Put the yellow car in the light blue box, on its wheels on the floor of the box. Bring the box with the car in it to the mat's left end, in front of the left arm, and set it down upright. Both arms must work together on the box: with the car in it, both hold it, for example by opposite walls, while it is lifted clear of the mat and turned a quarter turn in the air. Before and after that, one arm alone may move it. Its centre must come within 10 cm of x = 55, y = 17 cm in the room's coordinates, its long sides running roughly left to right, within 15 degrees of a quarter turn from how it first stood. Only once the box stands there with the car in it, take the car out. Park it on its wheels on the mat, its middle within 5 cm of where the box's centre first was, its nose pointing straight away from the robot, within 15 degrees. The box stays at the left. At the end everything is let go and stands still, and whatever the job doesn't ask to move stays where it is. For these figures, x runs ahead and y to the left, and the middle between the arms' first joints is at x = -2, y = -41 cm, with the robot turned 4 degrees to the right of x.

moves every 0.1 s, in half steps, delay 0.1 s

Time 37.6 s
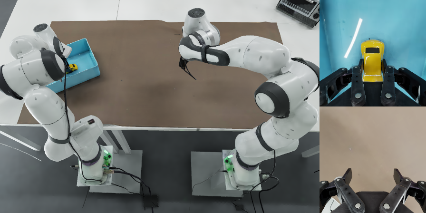C564 R538752436500600500560500580087e600651338 L358787453502600500545499411042e391658358

L497500493
L498500494
L499470494
L499440494
L499410494
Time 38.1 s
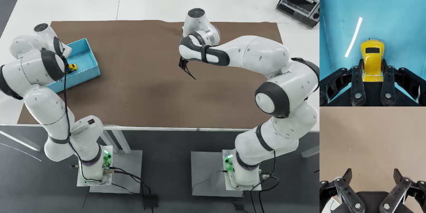C564 R538752436500600500560500580087e600651338 L357786453501600500544500410042e391658357

L500414491
L506402489
L510400489
L513394490
L517410493
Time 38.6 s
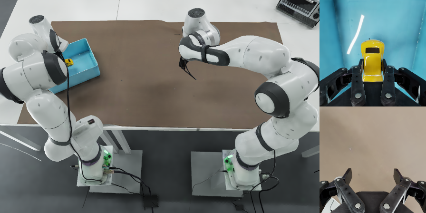C564 R538752436500600500560500580087e600651338 L356772453497600501544502410042e395654351

L535412491499500494490
L554416489499502492490
L571412487499504492490
L564426487499504492490
L578442484499510492490
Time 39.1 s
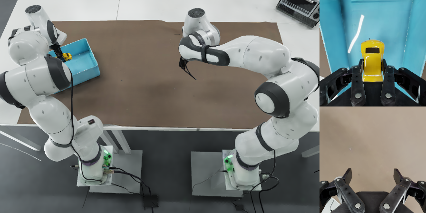C564 R538752436500600500560500580087e600651338 L360758452497600501544502410042e401652346

L590458481499514492490
L606470478499518492490
L594478475497518493490
L596482469497522493490
L599484466497526493490
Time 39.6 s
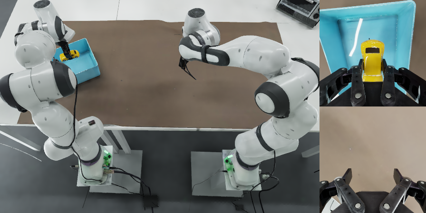C564 R538752436500600500560500580087e600651338 L373752452497600501536502407042e406650341

L607486465499528492490
L592488466499524494490
L594488466498526494490
L597488467499528494490
L604488468499530494490
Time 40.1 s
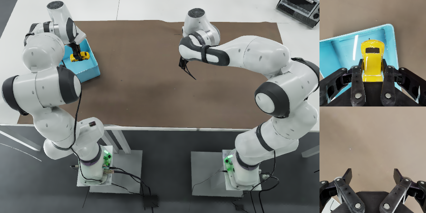C564 R538752436500600500560500580087e600651338 L389752449497600500521501402042e410650336

L589488470499526494490
L591488469499526494490
L594488470499528494490
L602488469499530494490
L588488471499526494490
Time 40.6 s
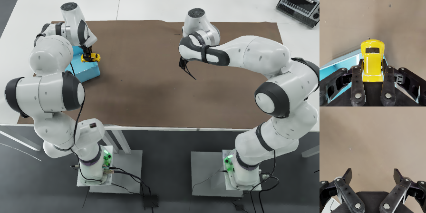C564 R538752436500600500560500580087e600651338 L404752447497600500505501400042e414649332

L589488470498526494490
L591488469498528494490
L601490467498530494490
L587490469498526494490
L588496466498526494490
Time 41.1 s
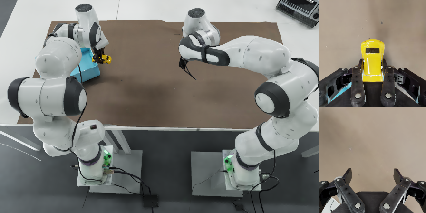C564 R538752436500600500560500580087e600651338 L420752445497600501488500401042e416649330

L589500468498528494490
L597506467498530494490
L583504470499526494490
L583514475499526494490
L584522477499528494490
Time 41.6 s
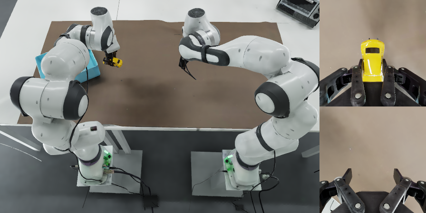C564 R538752436500600500560500580087e600651338 L435754441497600500472499404042e418649329

L591532478499530492490
L580530483499526492490
L583536486497526493490
L586540487497528493490
L592546486497530493490
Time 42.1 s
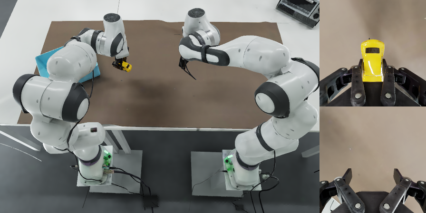C564 R538752436500600500560500580087e600651338 L448759438497600501457500410042e419649330

L578540490498524494490
L576542489496522495490
L577542491497520497490
L583546490497520499490
L572538495497516499490
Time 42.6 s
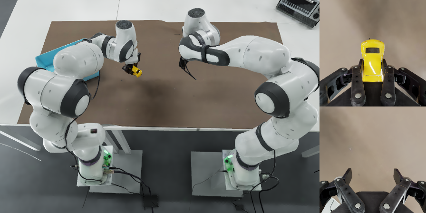C564 R538752436500600500560500580087e600651338 L462767435499600501445500417042e419650336

L566550497497510499490
L559560501
L560574502
L551562502
L538562503
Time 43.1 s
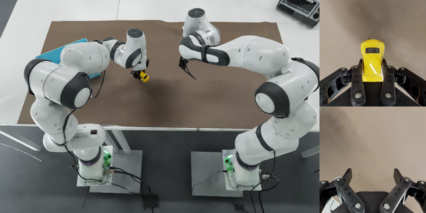C564 R538752436500600500560500580087e600651338 L472778433498600502439500420042e419652344

L525560507
L517544508
L514532507
L509516507499498498535
L508504508499498498535
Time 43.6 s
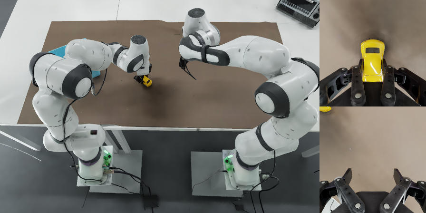C564 R538752436500600500560500580087e600651338 L475788433500600500439500421042e418655353

L506468508500498500535
L506438508500498500525
L504426505500498500513
R476508500 L487408495
R452516499 L473400488
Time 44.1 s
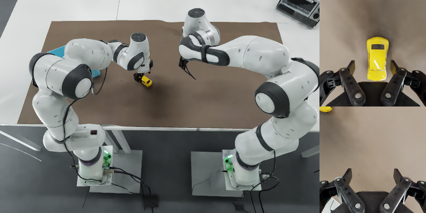C564 R537752436500600500560500580087e600651339 L476783435500600502440502420076e418654351

R430522500 L461398484
R410532504 L437410486
R399538513 L421424484
R394540522 L411440482
R390542528 L406450480495500498500
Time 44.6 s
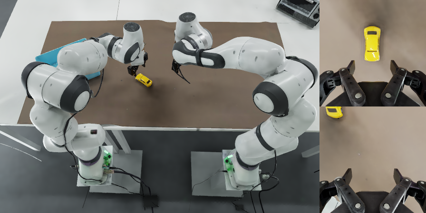C564 R527754432500600500559500580087e598652341 L468768436499600503440502420076e419651339

R389542531 L405456476495502498500
R389542531 L408456474495502498500
R388542529 L410456474
R387542527 L412454473
R389542526 L414454472
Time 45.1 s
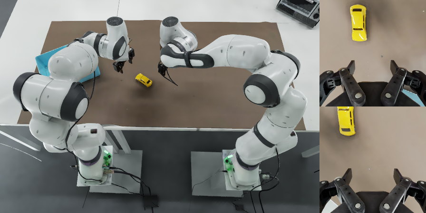C564 R507760432500600500559500581087e591658353 L448760437498600502440501420076e418649329

R390542524 L414454472496500495500
R392544523 L416454473496500495500
R400542521 L423456474496502495500
R423536523 L448466475496502495500
R436532523 L458472474496502495500
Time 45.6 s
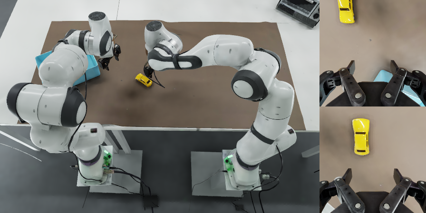C564 R491765431498600500559501581087e584665360 L432754437498600502440500420076e417649323

R448528525500504496500 L467476473496502495500
R453526523500504496500 L467478475496502495500
R457524521500504496500 L470478476496502495500
R461524521502504495500 L474480476496502495500
R468524521502504495500 L479480476496504495500
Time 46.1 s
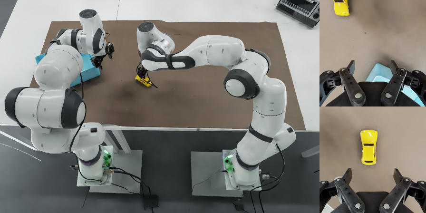C564 R482767432498600499559502581087e579670365 L425751436498600502441500419076e416649321

R471524519502504495500 L483482477496504495500
R474524520502504495500 L485482476496504495500
R474524520502504495500 L486482478496502495500
R476524519502504495500 L486482478496502495500
R480522520502504495500 L490484478496502495500
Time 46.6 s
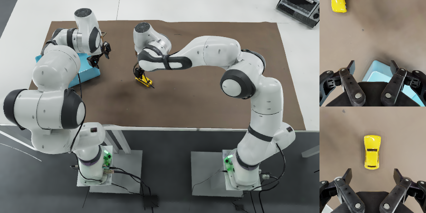C564 R478768432497600499559503581087e577673366 L421749436498600502441500420076e416649320

R486522519501504493500 L498486479496504495500
R491520519501504493500 L502488480497504497500
R491520519504504494500 L504488479497504497500
R491518519504504494500 L504488479497504497500
R492520517504504494500 L504488479497504497500
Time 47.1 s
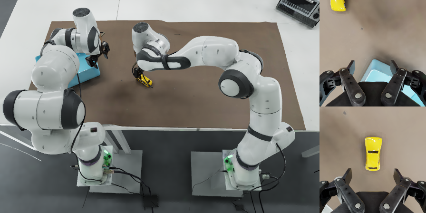C564 R477768432498600498559503581087e576674367 L420749436498600502441501419076e416649319

R492520517502504495500 L504490479496502495500
R492520517502504495500 L504490479496502495500
R493520518502504495500 L504490479496502495500
R492520517502504495500 L504490479496502495500
R492520517502504495500 L504490479496502495500
R492518517502504495500 L504490483
R492518517502504495500 L504492489
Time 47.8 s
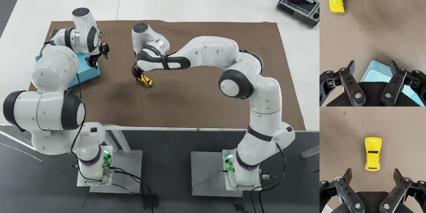C564 R477768432498600499559502581087e576674367 L420748434499600500440500420076e416649318

R492518517502504495500 L504496494
R492520517502504495500 L503502497
R492520517502504495500 L504504498
R491518515 L504506498
R493514514 L504504500
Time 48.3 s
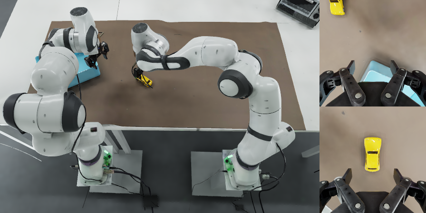C564 R477769432499600499559502581087e575675367 L419747433500600500440500420076e417649317

R493510514 L504504500
R495508513 L504504500
R495506513 L504504500
R495508513 L504504500
R495508513 L503504501
R495508513 L503504501
R495508513
R495508513
R493508509
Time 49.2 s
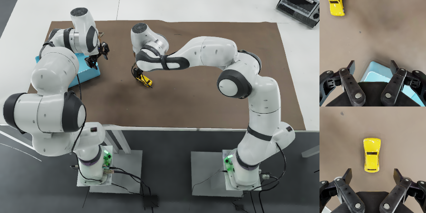C564 R477770433499600499560501580087e575676368 L420747433500600500440500420076e417649317

R494508507
R497504503
hold
hold
R502496499
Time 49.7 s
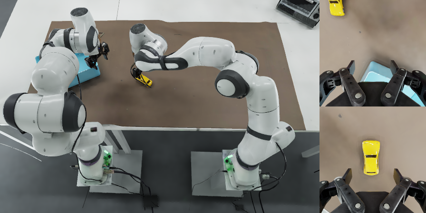C564 R476771434500600499560500580087e573678369 L420748433500600500440500420076e417649317

R502496499
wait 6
R496528495
R488556492
R485570491
R484588494
R488598498
R492578501
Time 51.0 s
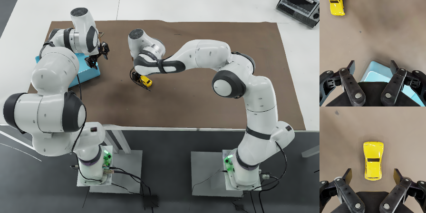C564 R475780433502600499560500580087e571681370 L420747433500600500440500420076e417649317

R496550502502500504460
R496522502502500506460
R496504502502500506460
R498498501504500505460
R500498500503500503460
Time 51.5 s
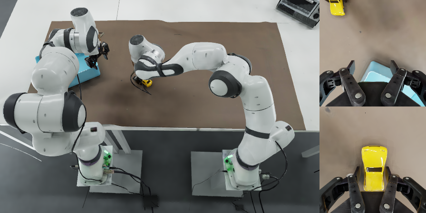C564 R474788433502600499560500580051e569684372 L420748433500600500440500420076e417649317

R499500498502500504460
R504462498502500504460
R511424500502500504460
R537412504502502504460
R564412503
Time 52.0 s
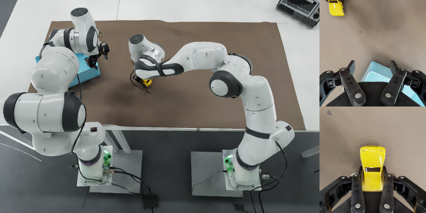C564 R474785434501600500560499580042e570683371 L420748433500600500440500420076e417649317

R582426499
R602454493494506502490
R611476489493510503490
R613488488495514504490
R611494489496518506490
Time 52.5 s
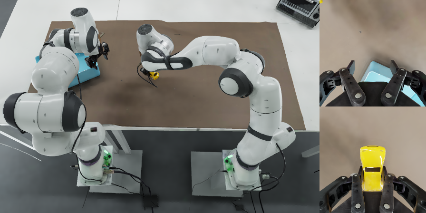C564 R490775439503600501566497575042e579673368 L420748433500600500440500420076e417649317

R609494490499522507490
R609492490499526507490
R610490492499530507490
R611488493501532506490
R609488494501534506490
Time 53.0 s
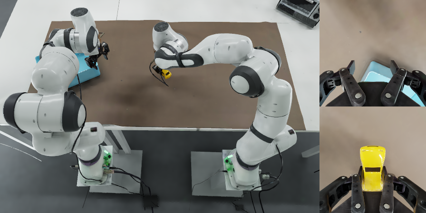C564 R506775441503600499575498566042e586667364 L420748433500600500440500420076e417649317

R607490495501534506490
R607490495501534506490
R605490496503534507490
R606490498503534507490
R607490495503536507490
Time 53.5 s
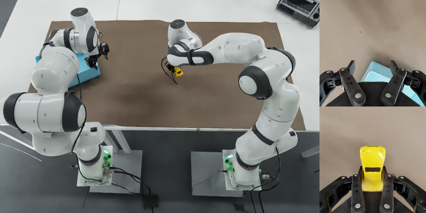C564 R525775444503600499587498550042e593661359 L420748433500600500440500420076e417649317

R605490496502536506490
R605490496503536507490
R603490497503534507490
R603492497503534507490
R604492498503534507490
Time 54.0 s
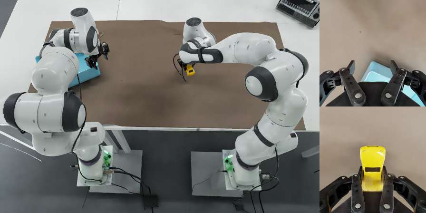C564 R543775446503600498595498531042e598658355 L420748433500600500440500420076e417649317

R602490499505534507490
R600490498505534507490
R600490498505530507490
R599490496505524507490
R600490498505520507490
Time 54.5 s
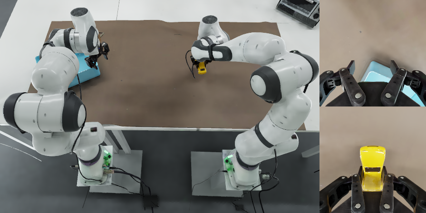C564 R562774449503600498599497513042e602655352 L420748433500600500440500420076e417649317

R600490498503514507490
R600490498504508509490
R598490499504504509490
R596506500506502508490
R591520500505502507490
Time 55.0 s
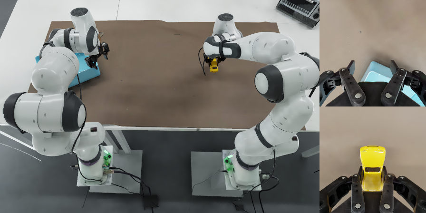C564 R581774452503600498600497506042e606654350 L420748433500600500440500420076e417649317

R582530497505500507490
R559554494505500507490
R537574495505500507490
R518572496503498507490
R510556498503498507540
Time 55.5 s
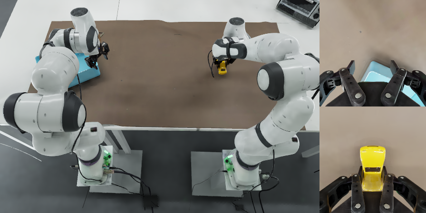C564 R593783452502600498600498504042e608655352 L420748433500600500440500420076e417649317

R510534502504498505540
R510514502504498505540
R512502502506498504536
R512460502506498504523
R512420502504498505510
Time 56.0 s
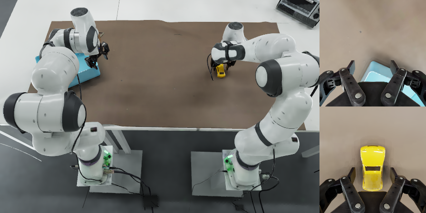C564 R592787452502600498600499505079e609656354 L420748433500600500440500420076e417649317

R513378499
R511350491
R510358487
R506378484
R505428482501500506500
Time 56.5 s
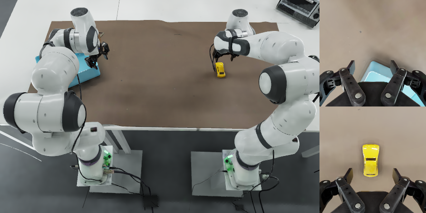C564 R593767454503600499600497505084e608653346 L420748433500600500440500420076e417649317

R504466485501500506500
R503492488499500507500
R502502488499500507500
R502502488499500507500
R502502490499500507500
R502502490499500507500
R502502490499500507500
R502502490499500507500
R502502490499500507500
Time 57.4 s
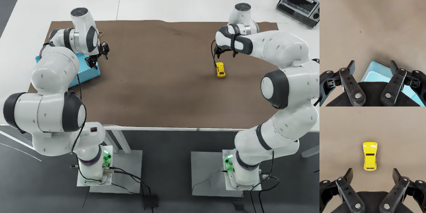C564 R594760453503600500600497505084e608651342 L420748433500600500440500420076e417649317

R502502490501500506500
R502502490
R500500491
R499500492
R498498494
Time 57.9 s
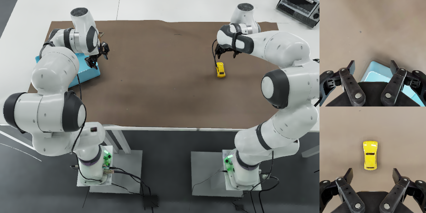C564 R594760453500600499600500505084e609651342 L420748433500600500440500420076e417649317

R498498494
R499498494
R499498494
R499498494
R499498494
R499498494
R500496496
R501496497
R500496500
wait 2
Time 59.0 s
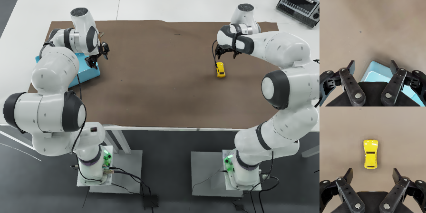C564 R594760452500600499600500505084e609651341 L420748433500600500440501420076e417649317

hold
hold
hold
hold
hold
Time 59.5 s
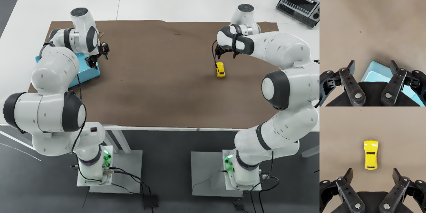C564 R594760452500600500600500505084e609651341 L420748433500600500440501420076e417649317

hold
hold
hold
hold
hold
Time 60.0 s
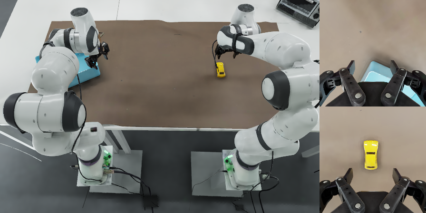C564 R594760452500600500600500505084e609651341 L420748433500600500440500420076e417649317

hold
hold
hold
hold
hold
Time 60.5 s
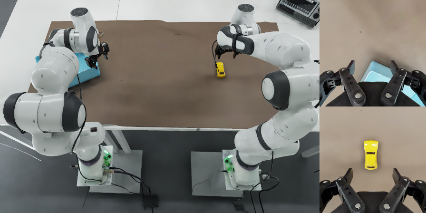C564 R594760452500600500600500505084e609651341 L420748433500600500440500420076e417649317

done
